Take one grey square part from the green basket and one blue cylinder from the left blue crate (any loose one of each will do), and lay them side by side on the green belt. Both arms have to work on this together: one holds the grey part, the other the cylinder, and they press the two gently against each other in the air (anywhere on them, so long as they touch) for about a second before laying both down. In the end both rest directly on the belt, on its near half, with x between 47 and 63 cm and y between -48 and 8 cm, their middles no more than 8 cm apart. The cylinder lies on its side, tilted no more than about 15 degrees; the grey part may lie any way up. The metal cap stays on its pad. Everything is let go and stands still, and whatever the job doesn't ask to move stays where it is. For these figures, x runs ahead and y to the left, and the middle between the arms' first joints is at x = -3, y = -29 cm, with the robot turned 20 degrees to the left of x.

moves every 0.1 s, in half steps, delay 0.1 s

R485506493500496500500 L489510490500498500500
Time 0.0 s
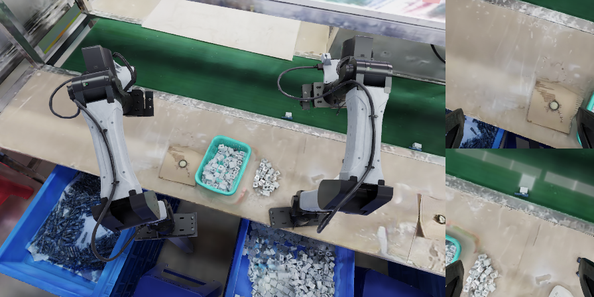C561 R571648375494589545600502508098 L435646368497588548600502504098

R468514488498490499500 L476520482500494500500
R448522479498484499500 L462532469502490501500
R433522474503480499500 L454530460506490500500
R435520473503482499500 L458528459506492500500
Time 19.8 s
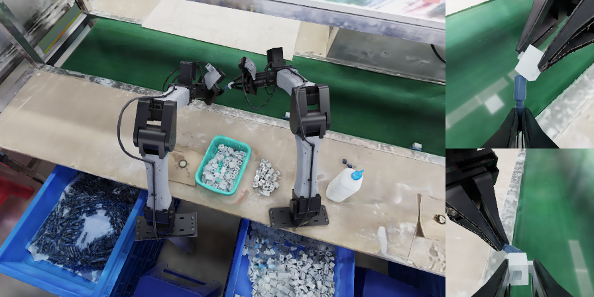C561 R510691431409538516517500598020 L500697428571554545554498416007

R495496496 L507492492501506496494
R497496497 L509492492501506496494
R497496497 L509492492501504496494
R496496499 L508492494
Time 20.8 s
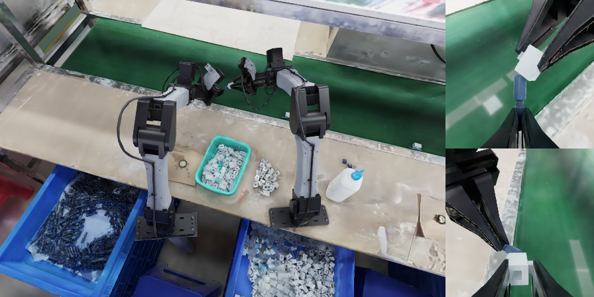C561 R510691430409539516518501598020 L500697427572553544554497416007

R546502527490538472490 L494502525494488513494
R558504535487546469490 L493506540493482517494
R562510541484552465490 L492516552491478520494
R562520541481554469490 L489534555488474524494
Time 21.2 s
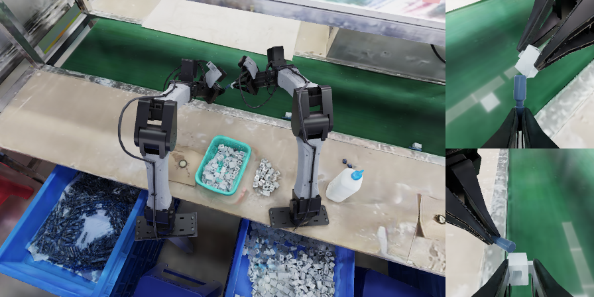C561 R513693432418551525532505594020 L503694428572555542553495415007

R562508541481552473490 L471566558481466527494
R560502542483552476490 L455590561477458532494
R559498544482554477490 L451592562476456534494
R551494550483554482490 L454586559481456534494
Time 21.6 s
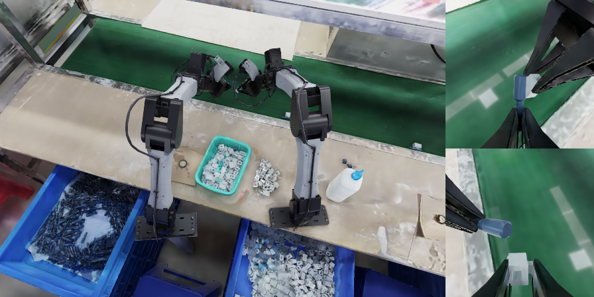C561 R518701434434567532554513583020 L508695432569560540555492417007

R548496553484554484490 L456584557483458534494
R544508554483554488490 L454586552481458534494
R542528547476554488490 L452590550481458534494
R539540542473554491490 L452592545481458534494
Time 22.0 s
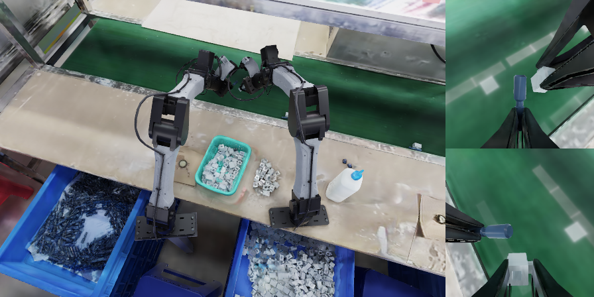C561 R521703437448577537573517567020 L510701437562567541562490422007

R533534542477552495490 L451592541481458534494
R531514541487542496490 L447578535486464531494
R528508538490538499490 L443576532488466530494
R526504536492534499490 L442574532489466528494
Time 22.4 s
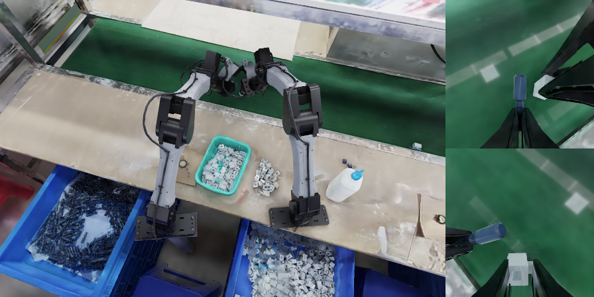C561 R522711439459584534585522547020 L512707439555573540567488427007

R525506533492530499490 L443574528489468528494
R524506531496522499490 L444576524489470528494
R521504532502516501490 L445572522491474527494
R521502532504512499490 L445568522494474525494
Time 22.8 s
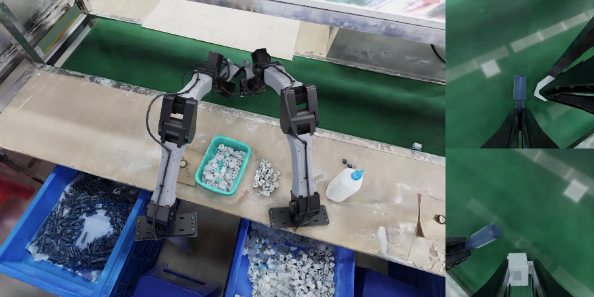C561 R522715439463587533590525536020 L513710440553575540570488430007

R519498531506510500490 L443564521495476523494
R519500531506508500490 L443564521496476524494
R517500531506506500490 L443566521496476524494
R520498530506506500490 L441568519494476525494
